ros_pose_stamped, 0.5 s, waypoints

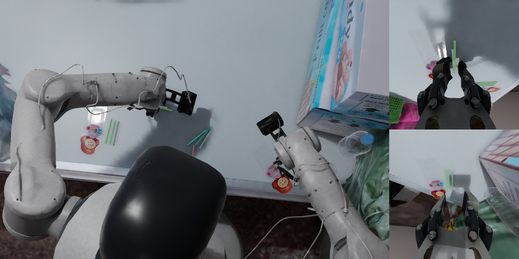R 391 -240 95, 10 -7 -99, 82 -55 12, 40. L 367 194 16, 0 0 -100, -98 -18 0, 14. Camera 111 -56 1737, 14 6 -99, 41 -91 0
right_pose: {position: {x: 0.3914, y: -0.2404, z: 0.0951}, orientation: {x: 0.881, y: 0.470, z: 0.028, w: 0.054}}
right_gripper: {position: 0.0401}
left_pose: {position: {x: 0.3669, y: 0.1941, z: 0.0159}, orientation: {x: 0.769, y: -0.640, z: 0.001, w: 0.001}}
left_gripper: {position: 0.0143}

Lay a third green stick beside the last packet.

right_pose: {position: {x: 0.3914, y: -0.2402, z: 0.0951}, orientation: {x: 0.881, y: 0.469, z: 0.028, w: 0.054}}
right_gripper: {position: 0.0404}
left_pose: {position: {x: 0.3663, y: 0.1923, z: 0.0442}, orientation: {x: 0.773, y: -0.635, z: 0.000, w: 0.000}}
left_gripper: {position: 0.0135}
